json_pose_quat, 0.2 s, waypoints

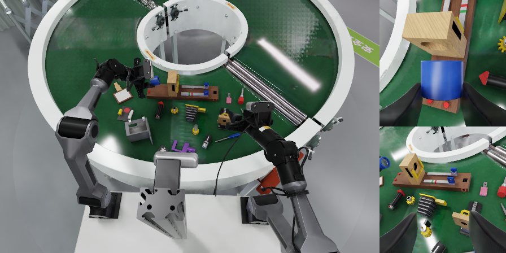R 262 -194 262, 79 37 -48, 29 -93 -25, 53. L 477 147 154, 42 -48 -77, -91 -18 -38, 40. Camera -145 -39 921, 47 1 -88, 4 -100 1
{"right": {"position": [0.262, -0.194, 0.262], "rotation": [0.182, -0.858, -0.066, -0.477], "gripper": 0.053}, "left": {"position": [0.477, 0.147, 0.154], "rotation": [0.039, 0.690, -0.640, 0.337], "gripper": 0.040}}

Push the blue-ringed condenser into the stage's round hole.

{"right": {"position": [0.269, -0.215, 0.274], "rotation": [0.111, -0.836, -0.081, -0.532], "gripper": 0.054}, "left": {"position": [0.507, 0.170, 0.140], "rotation": [-0.032, 0.659, -0.680, 0.320], "gripper": 0.000}}
